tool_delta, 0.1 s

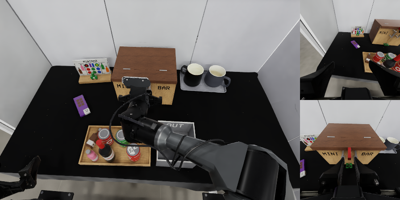R -27 449 355, 6 47 88, 100 -2 -6, 27. L -365 440 95, -6 53 85, 100 -2 8, 99. Camera 638, 0 82 57, 100 0 0

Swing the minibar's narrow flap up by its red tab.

R508498511502501502499 L500500500
